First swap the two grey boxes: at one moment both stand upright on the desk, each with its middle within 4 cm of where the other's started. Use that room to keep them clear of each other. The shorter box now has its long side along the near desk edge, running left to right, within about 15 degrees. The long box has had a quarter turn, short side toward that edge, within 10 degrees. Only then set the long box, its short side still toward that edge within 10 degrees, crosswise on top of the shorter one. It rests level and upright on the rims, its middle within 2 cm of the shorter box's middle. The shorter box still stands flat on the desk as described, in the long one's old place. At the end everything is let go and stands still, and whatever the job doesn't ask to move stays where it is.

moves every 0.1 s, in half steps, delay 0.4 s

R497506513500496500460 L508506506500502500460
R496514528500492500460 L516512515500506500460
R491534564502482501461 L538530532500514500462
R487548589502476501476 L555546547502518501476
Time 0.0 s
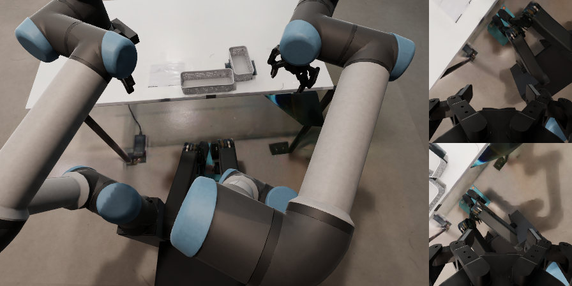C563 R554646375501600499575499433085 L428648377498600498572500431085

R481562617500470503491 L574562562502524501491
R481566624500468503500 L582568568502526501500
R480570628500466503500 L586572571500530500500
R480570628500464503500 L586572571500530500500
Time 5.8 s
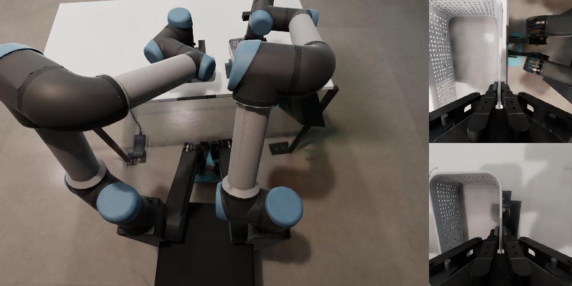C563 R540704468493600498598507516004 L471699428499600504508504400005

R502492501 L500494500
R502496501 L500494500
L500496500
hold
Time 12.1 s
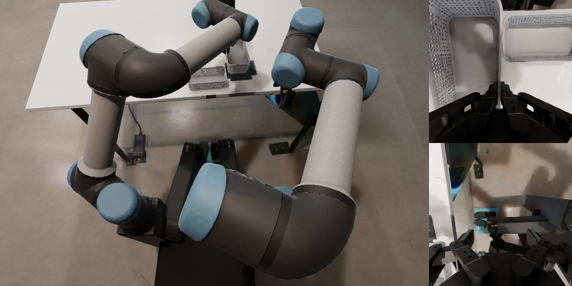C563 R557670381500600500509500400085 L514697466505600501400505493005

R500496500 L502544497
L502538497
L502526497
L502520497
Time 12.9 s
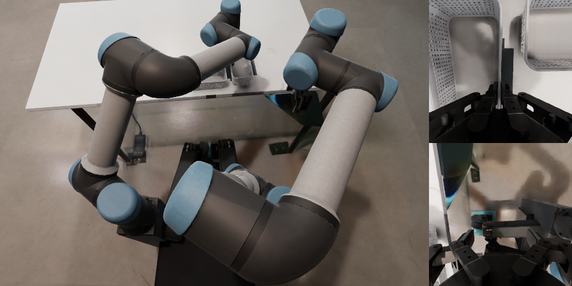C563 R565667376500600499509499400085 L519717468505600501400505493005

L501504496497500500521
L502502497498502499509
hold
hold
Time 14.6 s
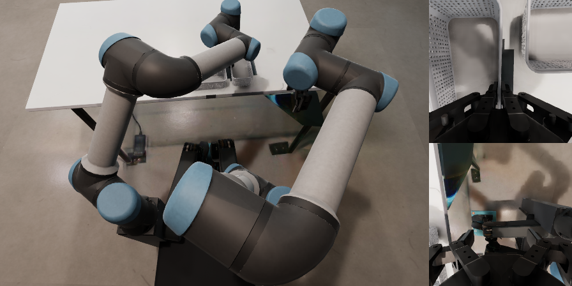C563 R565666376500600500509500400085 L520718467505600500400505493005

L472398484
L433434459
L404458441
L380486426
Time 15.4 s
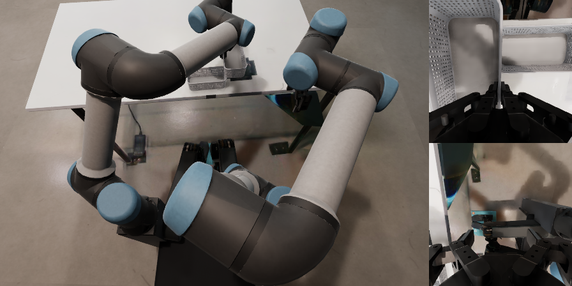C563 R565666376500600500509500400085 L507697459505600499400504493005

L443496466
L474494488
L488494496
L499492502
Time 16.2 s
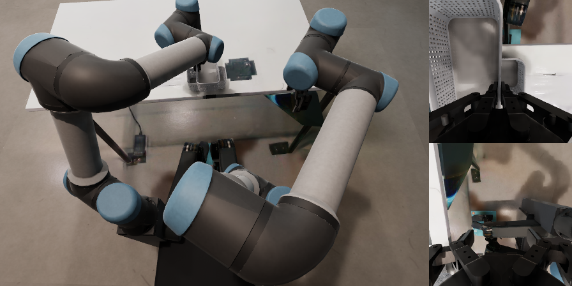C563 R565666376500600500509500400085 L481699443505600499400505493005

hold
hold
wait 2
L500510500
L500522500
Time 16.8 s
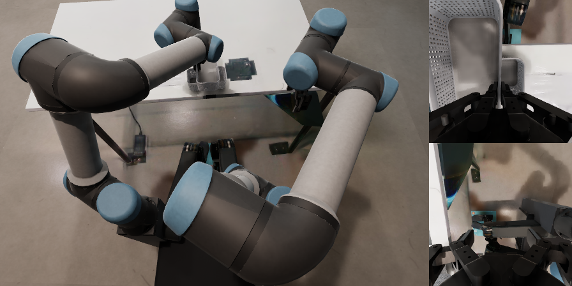C563 R565666376500600500509500400085 L481698443505600500400505493005

L498530499
L498532499
L498528499
L498522499
L498516499
L498514499
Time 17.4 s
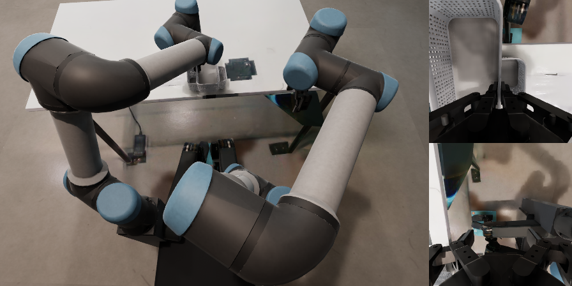C563 R565666376500600500509500400085 L481701443506600501400506493005

L498512499499500502531
L498510499499500502531
L498510499499500502530
L498508499499500502518
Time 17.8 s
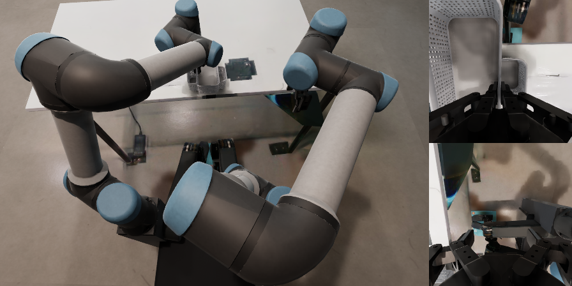C563 R565666376500600500509500400085 L481703443506600501400506493005

L498506499499500502507
L500504500
hold
hold
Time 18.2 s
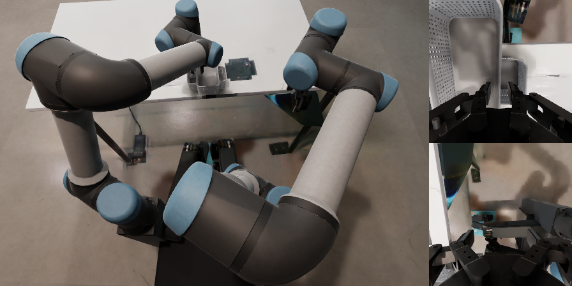C563 R565666376500600500509500400085 L481703443505600501400505493032

hold
hold
L501484498
L501470498
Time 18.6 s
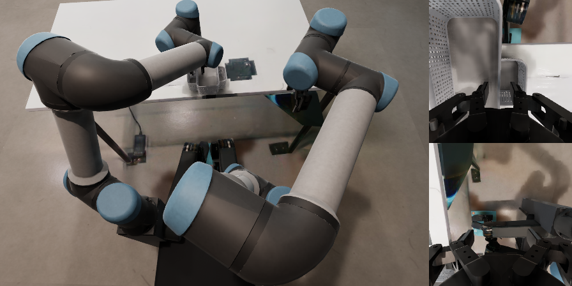C563 R565666376500600500509500400085 L481704443505600500400505493036

L498434499
L497408500
L470390487502500501540
L442394473500500503540
L412414460501500506540
L404430457501500506535
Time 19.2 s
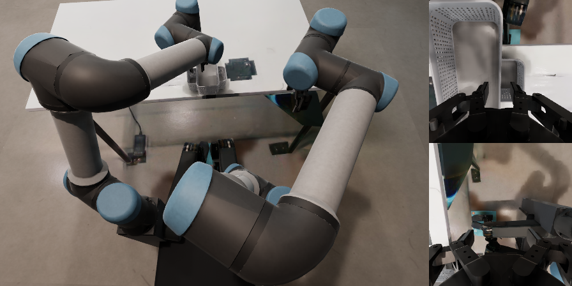C563 R565666376500600500509500400085 L481698443504600499400504493036

L422456463501500506524
L447468474502500504513
L476484489
L486490495
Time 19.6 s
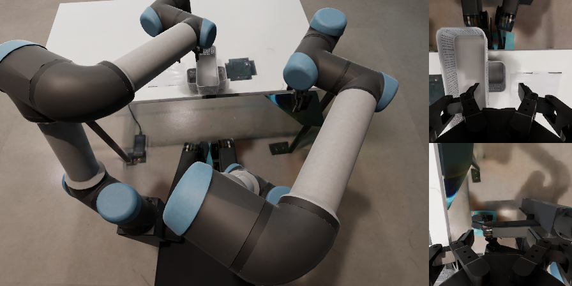C563 R565666376500600500509500400085 L471682438502600499400502493067

L494496498
L497496498
L497494498
L498494499
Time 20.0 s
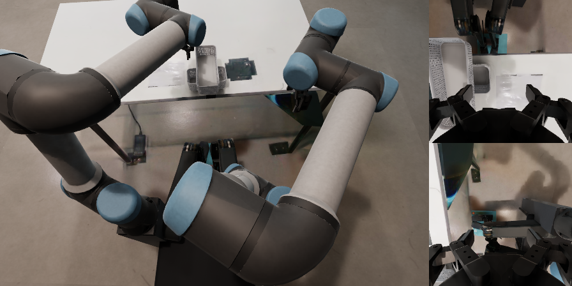C563 R565666376500600500509500400085 L462677434499600500400499493085

L498496499
hold
hold
hold
hold
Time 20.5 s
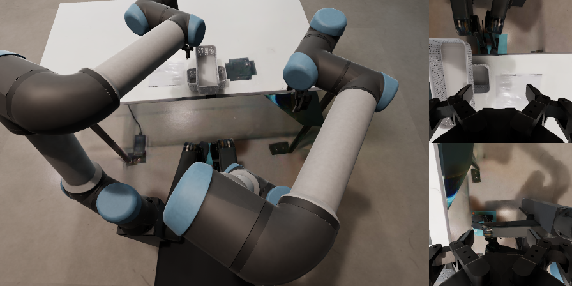C563 R565666376500600500509500400085 L462676434499600500400499493085

hold
hold
hold
hold
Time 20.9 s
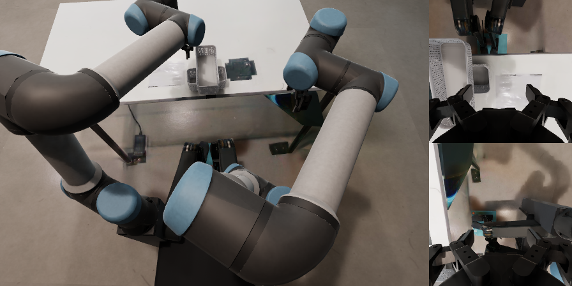C563 R565666376500600500509500400085 L462676434499600500400499493085

hold
hold
hold
hold
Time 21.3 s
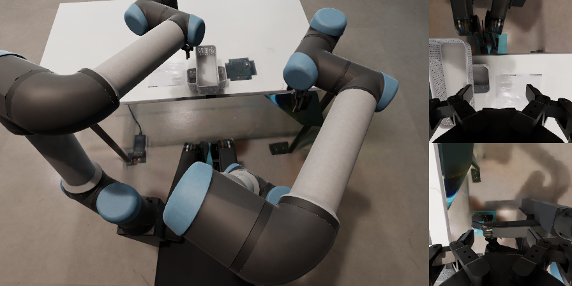C563 R565666376500600500509500400085 L462676434499600500400499493085

hold
hold
hold
hold
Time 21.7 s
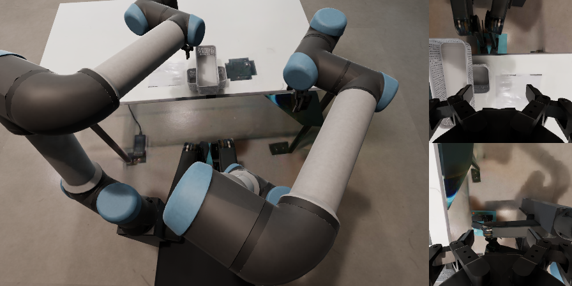C563 R565666376500600500509500400085 L462676434499600500400499493085

done
